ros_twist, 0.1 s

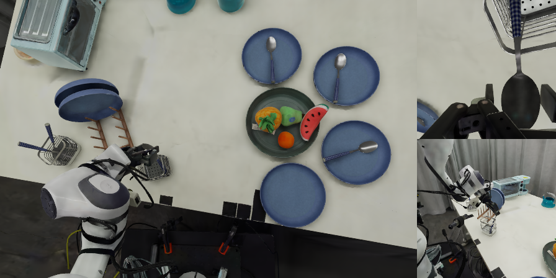R 497 107 150, 40 -30 -86, 19 95 -24, 52. Camera 421 -205 926, 13 15 -98, -2 -99 -15

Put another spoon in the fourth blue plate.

twist: {linear: {x: 0.000, y: 0.000, z: 0.000}, angular: {x: 0.00, y: 0.00, z: 0.00}}
gripper: {position: 0.052}
